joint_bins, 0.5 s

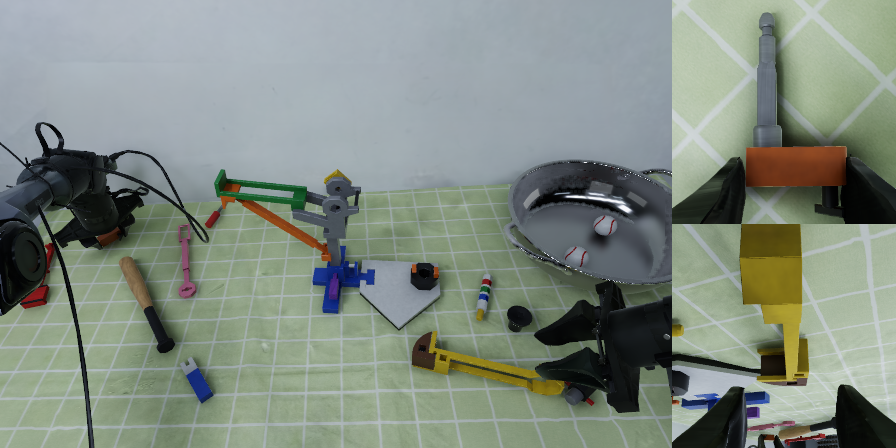R joints -14 87 -33 57 54 55, 245 -205 89, 21 64 -74, -94 33 2, 36. L joints 12 141 -115 15 47 -40, 547 464 19, 31 30 -90, 68 -73 0, 41. Camera 13 14 547, 71 4 -70, 0 -100 -7

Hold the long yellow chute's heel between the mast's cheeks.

148 150 136 161 104 103 78 128 128 128 128 128 128 0
